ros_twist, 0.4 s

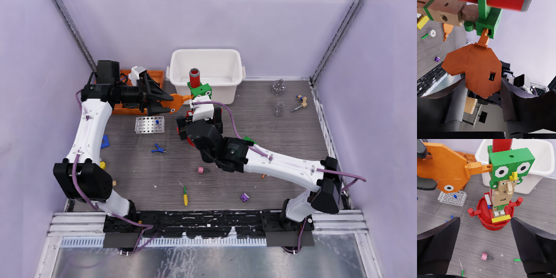R 276 40 307, 94 26 -24, 26 -96 0, 86. L 314 134 355, 23 -92 -30, 15 -27 95, 50. Camera -171 7 968, 49 -1 -87, -1 -100 0

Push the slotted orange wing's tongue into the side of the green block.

right_twist: {linear: {x: 0.000, y: 0.000, z: 0.000}, angular: {x: 0.00, y: 0.00, z: 0.00}}
right_gripper: {position: 0.086}
left_twist: {linear: {x: 0.012, y: -0.023, z: -0.005}, angular: {x: -0.01, y: 0.00, z: 0.01}}
left_gripper: {position: 0.035}
